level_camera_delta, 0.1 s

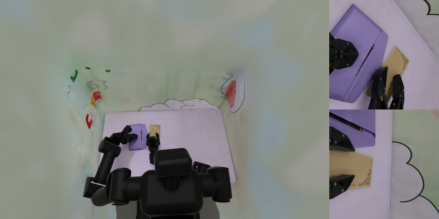R -89 1394 538, -9 48 87, 100 1 10, 53. L -226 1383 516, 52 76 38, 58 1 -81, 0. Camera 1410, 0 88 48, 100 0 0

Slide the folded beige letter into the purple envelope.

R505497502501485501533 L500503498499500500500
